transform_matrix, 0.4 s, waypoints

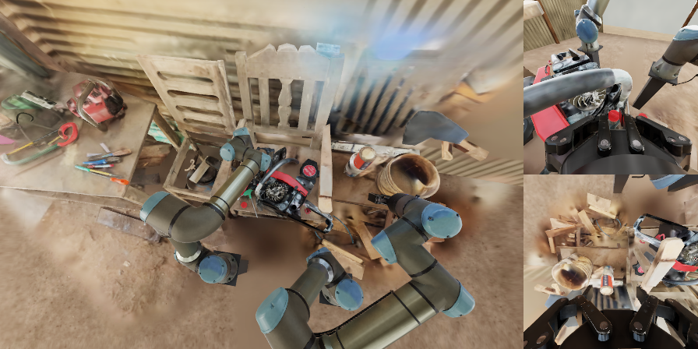R 372 -369 420, 48 -1 -88, 2 100 0, 87. L 447 160 167, -56 -31 -76, -49 87 0, 25. Camera 81 3 1206, 38 13 -92, 16 -98 -8
right matrix: -0.879 0.023 0.476 0.372 0.022 1.000 -0.009 -0.369 -0.476 0.002 -0.879 0.420; gripper: 0.087
left matrix: -0.666 -0.488 -0.564 0.447 -0.373 0.873 -0.314 0.160 0.646 0.001 -0.763 0.167; gripper: 0.025

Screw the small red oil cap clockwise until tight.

left matrix: -0.669 -0.481 -0.566 0.447 -0.367 0.877 -0.311 0.160 0.646 0.000 -0.764 0.167; gripper: 0.004
